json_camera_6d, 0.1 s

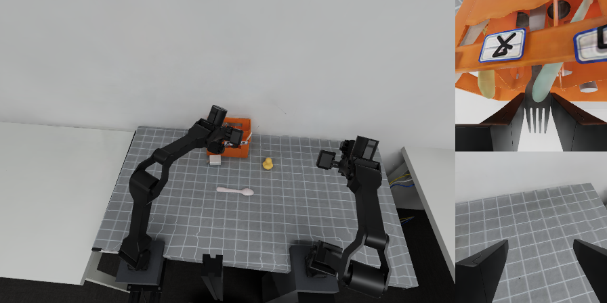R 410 36 881, 21 -14 97, 95 24 -18, 66. L -8 -91 1048, 32 -16 93, -92 -30 27, 22. Camera 959, 2 -57 -82
{"right": {"position": [0.410, 0.036, 0.881], "rotation": [0.210, -0.960, -0.185, 0.954, 0.243, -0.176], "gripper": 0.066}, "left": {"position": [-0.008, -0.091, 1.048], "rotation": [-0.237, 0.941, 0.243, -0.917, -0.299, 0.265], "gripper": 0.022}}

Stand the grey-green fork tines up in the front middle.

{"right": {"position": [0.410, 0.036, 0.881], "rotation": [0.211, -0.960, -0.184, 0.954, 0.243, -0.176], "gripper": 0.066}, "left": {"position": [-0.008, -0.092, 1.048], "rotation": [-0.237, 0.941, 0.243, -0.917, -0.299, 0.265], "gripper": 0.035}}
